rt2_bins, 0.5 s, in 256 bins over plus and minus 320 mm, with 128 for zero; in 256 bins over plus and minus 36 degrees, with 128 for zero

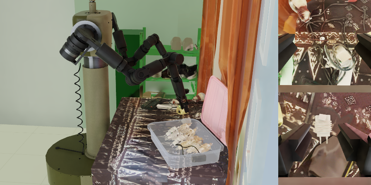R 605 -95 98, 29 12 -95, 38 -93 0, 39. L 582 200 167, 51 0 -86, 0 -100 0, 78. Base. Camera 493 -1930 864, -8 94 -34, 100 9 0

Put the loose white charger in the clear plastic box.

0 132 130 127 128 125 127 112 128 128 128 128 128 128 0 128 128 128
